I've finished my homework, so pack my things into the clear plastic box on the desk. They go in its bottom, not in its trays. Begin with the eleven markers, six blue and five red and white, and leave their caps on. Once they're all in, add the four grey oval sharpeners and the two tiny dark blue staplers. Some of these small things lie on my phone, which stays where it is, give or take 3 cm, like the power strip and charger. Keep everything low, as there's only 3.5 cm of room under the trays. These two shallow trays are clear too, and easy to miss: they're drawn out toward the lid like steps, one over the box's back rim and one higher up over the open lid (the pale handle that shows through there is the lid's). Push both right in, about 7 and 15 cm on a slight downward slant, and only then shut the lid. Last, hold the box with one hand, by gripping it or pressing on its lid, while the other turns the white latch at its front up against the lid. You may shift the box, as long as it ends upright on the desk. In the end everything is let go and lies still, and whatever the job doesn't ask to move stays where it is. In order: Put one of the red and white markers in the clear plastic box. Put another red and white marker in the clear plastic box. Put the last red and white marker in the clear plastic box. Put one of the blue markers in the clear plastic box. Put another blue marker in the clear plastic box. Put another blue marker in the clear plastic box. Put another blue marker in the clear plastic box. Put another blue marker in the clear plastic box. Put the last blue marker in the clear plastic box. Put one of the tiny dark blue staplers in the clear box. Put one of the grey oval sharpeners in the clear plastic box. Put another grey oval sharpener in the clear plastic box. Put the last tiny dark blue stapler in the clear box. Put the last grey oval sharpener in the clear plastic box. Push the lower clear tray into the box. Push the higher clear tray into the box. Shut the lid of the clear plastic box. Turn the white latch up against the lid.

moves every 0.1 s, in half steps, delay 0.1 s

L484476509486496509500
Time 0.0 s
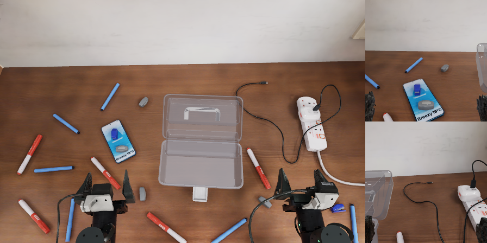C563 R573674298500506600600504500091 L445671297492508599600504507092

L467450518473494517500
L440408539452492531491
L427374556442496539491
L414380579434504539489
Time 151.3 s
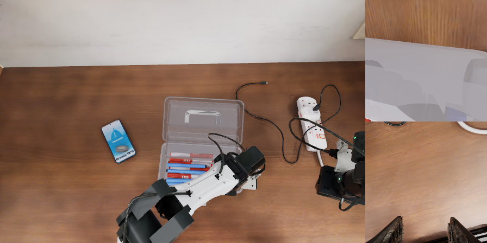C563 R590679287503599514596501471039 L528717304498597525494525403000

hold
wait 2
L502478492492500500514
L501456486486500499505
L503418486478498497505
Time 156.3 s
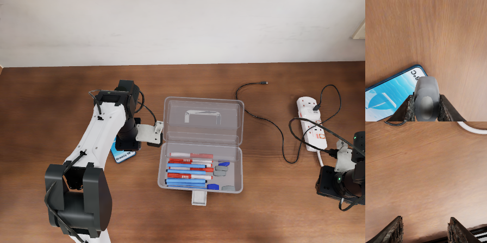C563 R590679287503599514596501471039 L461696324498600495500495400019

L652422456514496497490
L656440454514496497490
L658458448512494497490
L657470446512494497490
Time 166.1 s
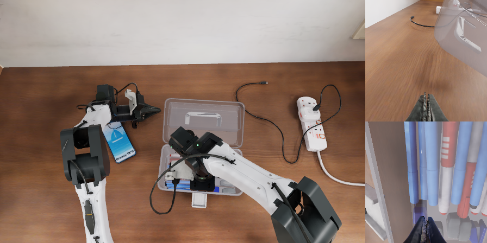C563 R511702300504600494507506600000 L474707365596519519519498402000

R497386626523498515500
R506404646525498513500
R514428657522496509500
R518440661522496507500
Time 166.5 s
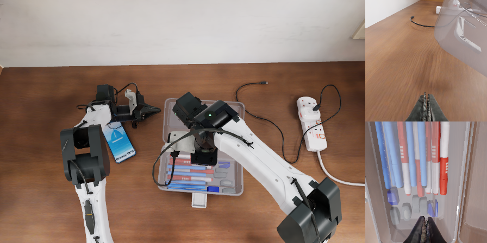C563 R510682316495600505508496600000 L474707365596519519519498402000

R519466667524494509500
R519486671524494509500
R519536627516494505500
R514578585512494503500
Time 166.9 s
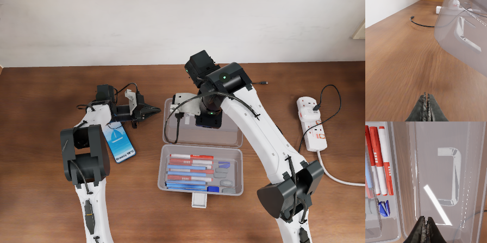C563 R512674341488598517510484598000 L474707365596519519519498402000

R511594527504494498500
R514582491
R511532471
R508500462508498502500
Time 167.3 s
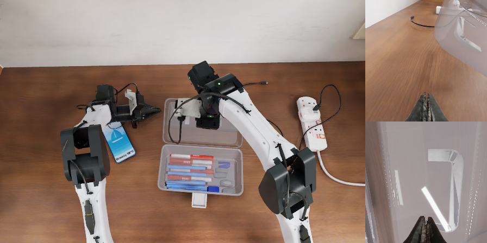C563 R512691346488598517508483598000 L474707365596519519519498402000

R505500444
R499508436
R498510424
R498512418
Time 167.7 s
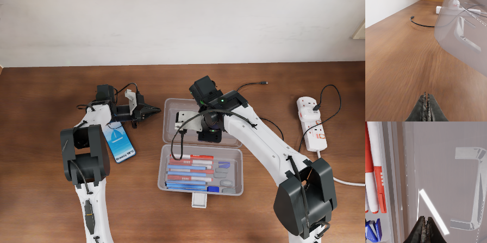C563 R512693335486597519506482598000 L474707365596519519519498402000

R498512416502506498500
R498512418502506498500
R498514422504506498500
R498514422504506498500
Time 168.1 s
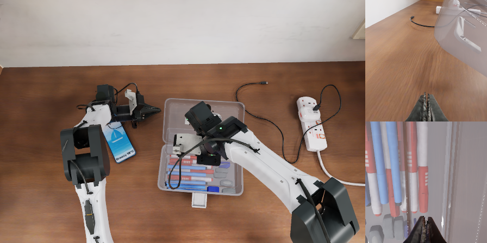C563 R511696319486597518505482598000 L474707365596519519519498402000

R501512438504506498500
R502508454504508498500
R502506470504508498500
R503506476506506496500
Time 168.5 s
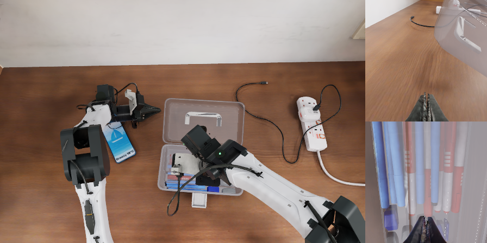C563 R510698306486597518505483598000 L474707365596519519519498402000

R501502490506506498500
R504504496
R504506502
R504506504
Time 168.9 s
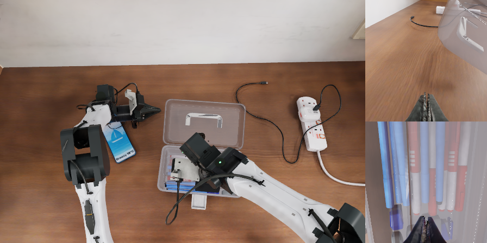C563 R510697304486597520507480598000 L474707365596519519519498402000

R504506502
R504506502
R502506502
R502506502
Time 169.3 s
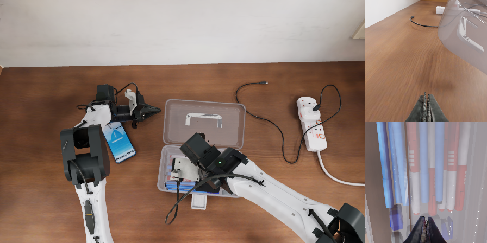C563 R510698304487597521508480598000 L474707365596519519519498402000

R502504502
R502504502
R502504502
R502504502
R500504502
R500504502
hold
R500504502
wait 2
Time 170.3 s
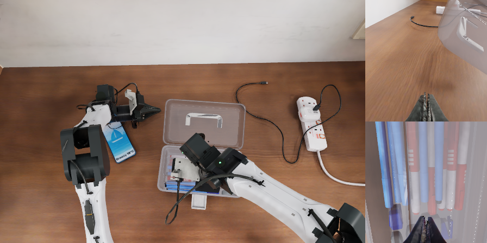C563 R510698304487597521508480598000 L474707365596519519519498402000

hold
hold
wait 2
R498472506 L528504499
R499446514 L554510497500502498500
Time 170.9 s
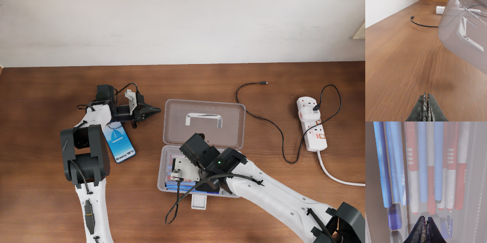C563 R511698304488597521508480598000 L474707365596519519520500402000

R501416480513494515500 L573512488490504497500
R499396446530486531500 L589500487484504495500
R511416397549480548500 L570476492486502497500
R517448367559474557500 L546462494480500499500
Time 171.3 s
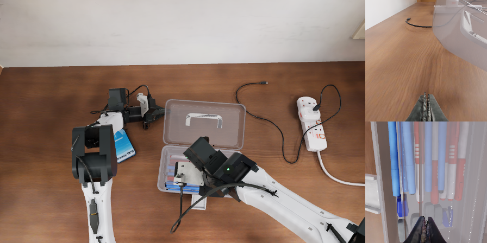C563 R512692300486596523507478597000 L483711365597517518517506402000

R530498374553480547500 L520434497488500503500
R533528402546488538500 L506412498498502504500
R525556449531500522500 L500388498510504507500
R525576477518508509500 L498370502523508511500
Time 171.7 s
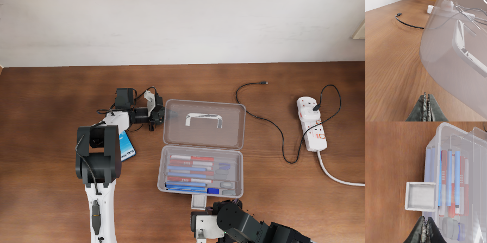C563 R513691276449574544501449586000 L489709362597519512515485402000

R518588501508512502500 L498358494531512516500
R513592509506510500500 L497350490539518518500
R505580516508504498500 L497350480545520522500
R503568518510498493500 L497356474549520523500
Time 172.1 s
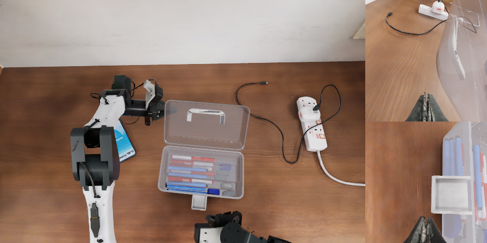C563 R514706274447570548504445583000 L488695359596528505511477403000

R499540524520484491500 L498376468545518522500
R497524524527474487500 L500390464539516522500
R493510524531468484500 L503420476533512514500
R491506520531464482500 L505442488526510509500
